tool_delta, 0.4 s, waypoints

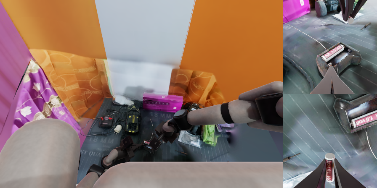R 120 702 335, -3 100 0, -72 -2 69, 12. L -12 733 314, 85 29 43, 44 2 -90, 0. Base. Camera 771, 0 72 69, 100 0 0

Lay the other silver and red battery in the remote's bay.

R508505498499505529488 L496500500501498498500 B500500500
